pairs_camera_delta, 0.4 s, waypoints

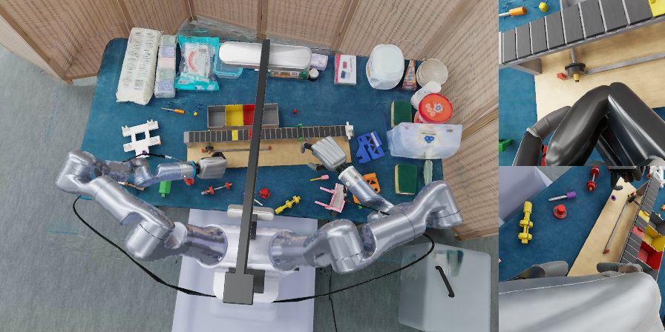R 193 -27 1199, -61 24 75, -48 -87 -11, 38, tips -13 96 122, -23 133 135, -28 81 85, -45 82 78, -63 85 73. L -142 -15 1311, -19 -22 96, 96 18 23, 21, tips -5 93 118, 14 118 145, 16 84 79, 34 89 74, 51 87 66. Camera 1304, 0 -29 -96

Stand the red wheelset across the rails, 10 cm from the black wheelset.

R: position x=+0 y=+0 z=+0 rotation rx=+0.1 ry=+0.0 rz=-0.1 grip=+6 thumb thumb_x=+0 thumb_y=+1 thumb_z=-1 index index_x=+0 index_y=-1 index_z=+0 | L: position x=+7 y=+46 z=-21 rotation rx=-2.3 ry=+3.0 rz=+11.3 grip=+8 thumb thumb_x=+0 thumb_y=+0 thumb_z=+1 index index_x=+0 index_y=+1 index_z=+0
